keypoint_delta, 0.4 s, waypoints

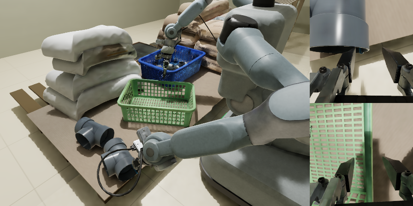R 64 583 1143, -14 97 -21, 9 22 97, 46. L -66 672 492, -27 86 44, 85 0 52, 40. Camera 756, 0 58 82, 100 0 0

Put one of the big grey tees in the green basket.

R519452543491495485498503515 L493523511497499498504500502
